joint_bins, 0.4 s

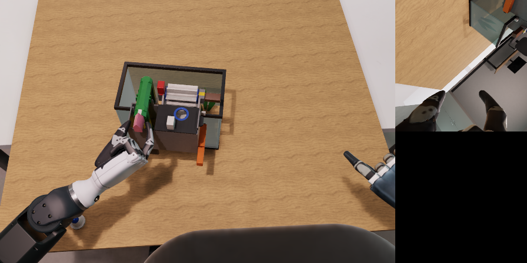R joints 0 -90 22 -38 -46 11 -26, 348 -262 274, 80 25 -54, 20 74 64, 44, tips 11 88 175, 12 147 182, -3 97 122, -22 100 124, -41 101 123. L joints -28 50 -36 -20 134 4 16, 459 136 245, 97 -19 16, -20 -98 2, 29, tips -10 96 175, -10 143 186, 4 98 123, 23 100 124, 41 103 123. Camera 109 34 886, 45 -2 -89, -5 -100 0

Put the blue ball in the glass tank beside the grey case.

128 128 128 128 128 128 128 128 128 127 128 128 128 128 128 128 128 128 128 128 128 128 128 143 140 130 105 127 125 116 93 128 128 128 128 128 128 128 128 128 128 128 128 128 128 128
